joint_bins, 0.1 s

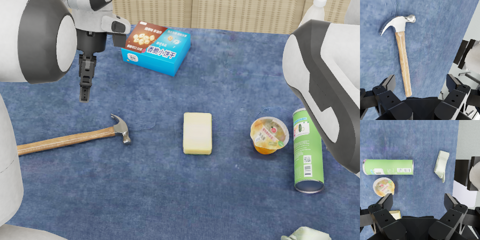R joints 0 -40 0 -153 -1 112 44, 327 -256 312, -3 -1 -100, -100 -1 3, 85. L joints -3 23 3 -110 4 98 28, 462 268 155, -57 10 -82, -80 -28 53, 85. Camera -166 -40 1008, 56 7 -83, 13 -99 0

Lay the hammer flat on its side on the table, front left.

done
